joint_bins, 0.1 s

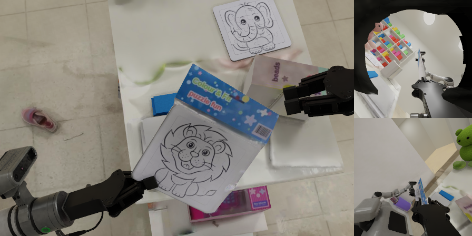R joints 37 64 -74 -59 -52 -104 159, 345 -163 277, 5 93 -38, 70 -30 -64, 30. L joints -16 -97 111 63 26 84 -114, 290 36 164, 9 -96 26, -67 13 73, 3. Camera 197 13 749, 30 -5 -95, -17 -99 0

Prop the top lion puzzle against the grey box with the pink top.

134 132 127 138 129 123 121 122 116 129 126 115 128 139 133 0
